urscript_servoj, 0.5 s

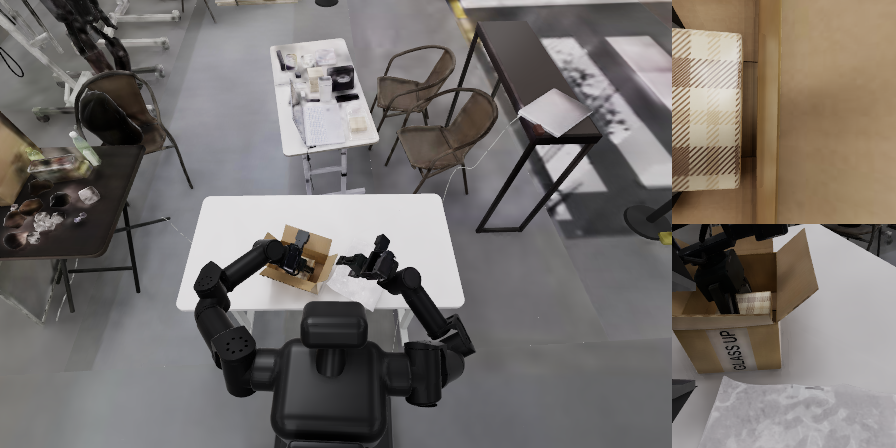R joints -24 -32 28 -115 -141 24 -71, 428 -27 179, 28 63 -72, -28 -66 -69, 66. L joints -64 40 -76 -82 112 56 46, 495 163 23, 25 -8 -97, -31 -95 0, 92. Camera -178 -25 1359, 56 3 -83, 4 -100 -1
servoj([-0.4121, -0.5526, 0.4925, -2.0083, -2.4549, 0.4176, -1.2404]) # right
rq_move(98) # right
servoj([-1.1159, 0.6897, -1.3307, -1.4285, 1.9597, 0.9836, 0.8086]) # left
rq_move(34) # left

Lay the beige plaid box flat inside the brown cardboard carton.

servoj([-0.4675, -0.5475, 0.5723, -2.0048, -2.4391, 0.3294, -1.2876]) # right
rq_move(96) # right
servoj([-1.0996, 0.6789, -1.3426, -1.4082, 1.9180, 0.9665, 0.7707]) # left
rq_move(43) # left
